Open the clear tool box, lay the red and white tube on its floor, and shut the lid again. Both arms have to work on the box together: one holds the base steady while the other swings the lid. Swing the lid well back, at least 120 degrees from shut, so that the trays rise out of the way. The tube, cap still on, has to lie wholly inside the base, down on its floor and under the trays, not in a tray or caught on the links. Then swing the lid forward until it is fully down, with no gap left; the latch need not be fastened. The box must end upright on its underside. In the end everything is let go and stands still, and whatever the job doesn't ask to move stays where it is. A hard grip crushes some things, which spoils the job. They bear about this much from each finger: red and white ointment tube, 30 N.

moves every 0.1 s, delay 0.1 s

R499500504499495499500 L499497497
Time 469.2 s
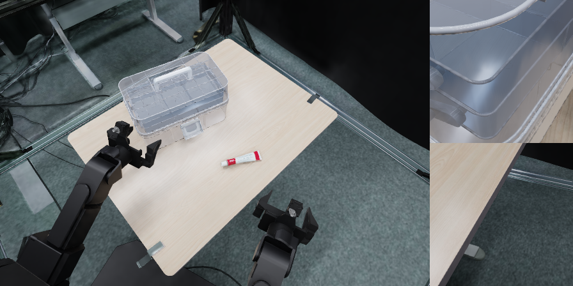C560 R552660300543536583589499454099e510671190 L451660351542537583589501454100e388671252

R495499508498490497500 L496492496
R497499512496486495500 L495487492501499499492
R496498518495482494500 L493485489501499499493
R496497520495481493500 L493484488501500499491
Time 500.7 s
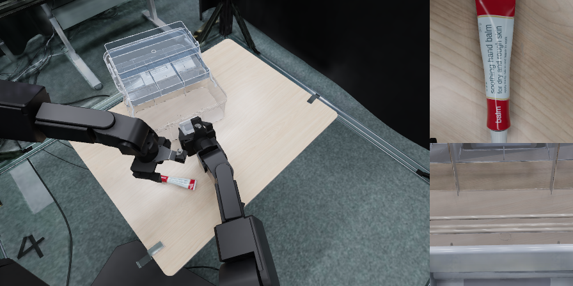C560 R481671367454523586588500547067e528649253 L465666322521598495478500402067e380596334

R500505499 L494527507
R500505498 L496523505
R500505499 L498521504
R500505499 L496521503
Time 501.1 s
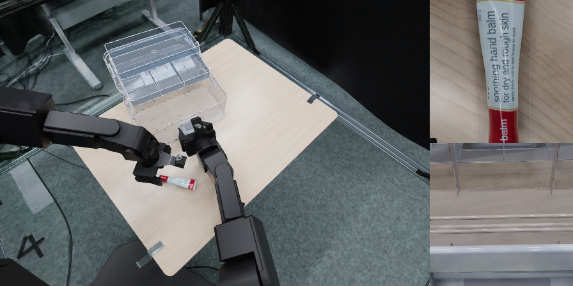C560 R481671367454523586588500547067e528649253 L464675324521598495479500402067e381600334

R500505499 L496518503
R500505499 L497515504501499501495
R500505499 L498513503501499501495
R500505499 L498513501500499501495
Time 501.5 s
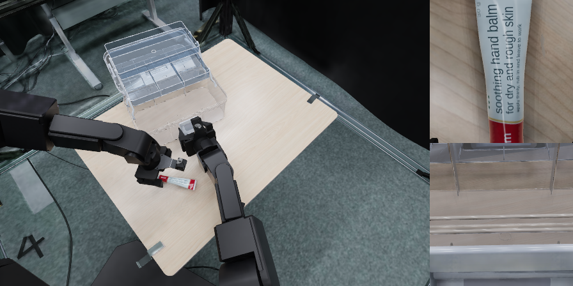C560 R481671367454523586588500547067e528649253 L464679324521598495479500402062e382602333

R500505499 L498513502e499511497
R500505499 L497513502e499511497
R500505499 L498511502
R500505499 L501504505501499500495
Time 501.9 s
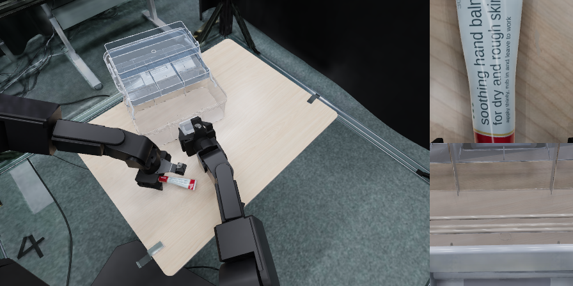C560 R481671367454523586588500547067e528649253 L463683323519598495478499402061e382605333

R500505499 L501502505501499499495
R500505499 L500502505500499499492
R500505499 L499502505500499500492
R500505499 L499502506501498500492
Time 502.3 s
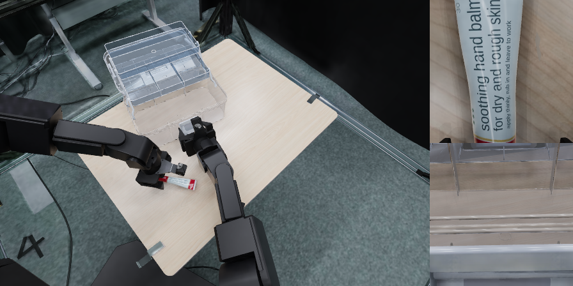C560 R481671367454523586588500547067e528649253 L463683323520598495478499403049e382605333

R500505499 L499501505501498500492
R500505499 L499501503500499500492
R500505499 L499501502500499500492
R500505499 L499501502500499500492
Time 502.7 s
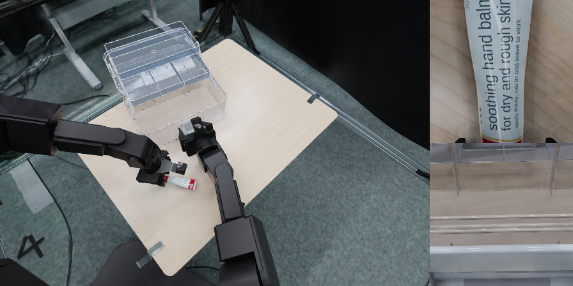C560 R481671367454523586588500547067e528649253 L463684324520598495479499402036e382605333

R500505499 L499501500500500500492
R500505499 L500500500500500500492
R500505499 L500500500500500500492
R500505499 L500500500500500500492
